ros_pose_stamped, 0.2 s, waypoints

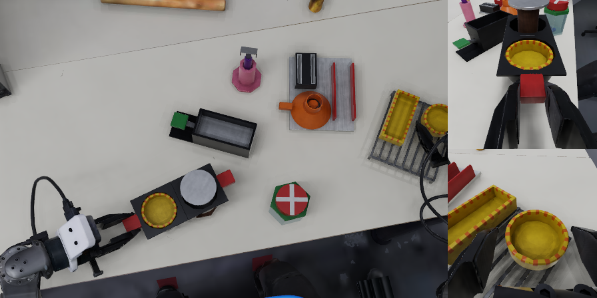R 309 -390 34, 90 8 -42, 9 -100 0, 68. L 228 156 73, 24 -91 -34, -97 -25 0, 22. Camera 77 36 958, 26 -5 -96, -20 -98 0
right_pose: {position: {x: 0.3086, y: -0.3900, z: 0.0341}, orientation: {x: -0.843, y: -0.039, z: -0.536, w: 0.024}}
right_gripper: {position: 0.0681}
left_pose: {position: {x: 0.2283, y: 0.1557, z: 0.0727}, orientation: {x: 0.648, y: -0.500, z: 0.455, w: 0.351}}
left_gripper: {position: 0.0219}

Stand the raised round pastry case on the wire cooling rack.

right_pose: {position: {x: 0.2791, y: -0.3849, z: 0.0547}, orientation: {x: -0.842, y: -0.040, z: -0.537, w: 0.026}}
right_gripper: {position: 0.0687}
left_pose: {position: {x: 0.2275, y: 0.1553, z: 0.0721}, orientation: {x: 0.648, y: -0.501, z: 0.455, w: 0.350}}
left_gripper: {position: 0.0075}
